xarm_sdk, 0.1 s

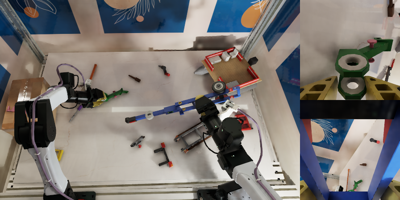R 324 -213 218, 95 28 -16, -4 -40 -92, 64. L 448 207 31, 24 -76 -60, 21 -57 80, 28. Camera -37 -10 905, 48 -1 -88, -2 -100 0
right.set_servo_cartesian([323.9, -212.7, 218.4, -99.8, -21.5, -70.2])
right.set_gripper_position(584)
left.set_servo_cartesian([448.0, 207.4, 31.2, 127.1, 1.4, 18.4])
left.set_gripper_position(260)

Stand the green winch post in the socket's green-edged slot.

right.set_servo_cartesian([323.8, -212.7, 218.5, -99.7, -21.5, -70.1])
right.set_gripper_position(208)
left.set_servo_cartesian([448.6, 207.2, 55.5, 126.1, 0.1, 18.3])
left.set_gripper_position(0)
